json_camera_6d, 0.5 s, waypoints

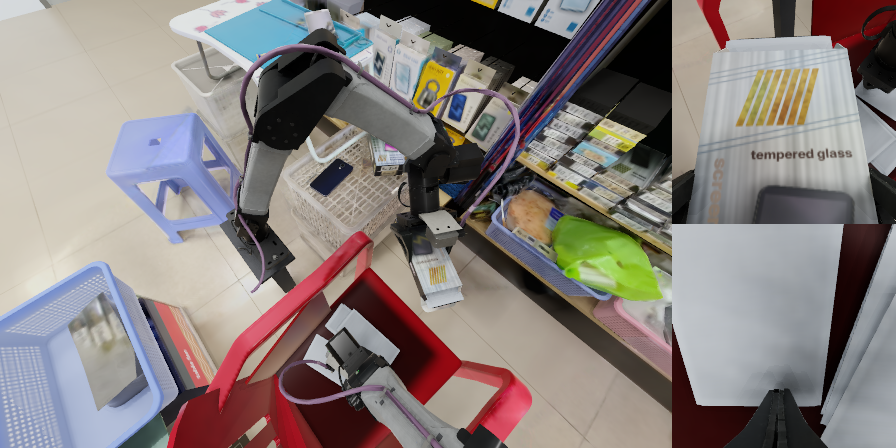R 64 386 629, 1 48 88, 48 -77 42, 0. L 196 60 519, 15 96 25, -98 18 -9, 80. Camera 1044, 0 -47 -88
{"right": {"position": [0.064, 0.386, 0.629], "rotation": [-0.879, -0.413, 0.239, 0.477, -0.774, 0.416], "gripper": 0.000}, "left": {"position": [0.196, 0.060, 0.519], "rotation": [0.130, 0.234, -0.964, -0.980, 0.181, -0.088], "gripper": 0.080}}

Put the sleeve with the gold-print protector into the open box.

{"right": {"position": [0.066, 0.397, 0.640], "rotation": [-0.870, -0.413, 0.269, 0.492, -0.762, 0.421], "gripper": 0.000}, "left": {"position": [0.196, 0.061, 0.519], "rotation": [0.130, 0.234, -0.964, -0.980, 0.181, -0.088], "gripper": 0.076}}
